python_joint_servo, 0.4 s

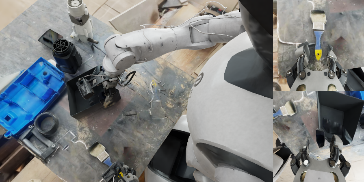R joints -46 -71 40 -91 -52 -5 78, 440 -20 143, 23 32 -92, 80 -59 0, 75. L joints 123 -90 -96 -105 97 -24 -11, 267 227 25, 72 -26 -64, -33 -94 0, 55. Camera 165 254 984, 17 -37 -92, -91 -41 0
right.servo_j([-0.806, -1.238, 0.690, -1.580, -0.900, -0.084, 1.369])
right.gripper.move(0.075)
left.servo_j([2.140, -1.569, -1.670, -1.830, 1.691, -0.420, -0.194])
left.gripper.move(0.055)

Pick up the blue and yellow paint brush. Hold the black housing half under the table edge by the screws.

right.servo_j([-0.822, -1.269, 0.640, -1.434, -0.942, -0.120, 1.241])
left.servo_j([2.129, -1.569, -1.665, -1.812, 1.695, -0.415, -0.186])
left.gripper.move(0.054)
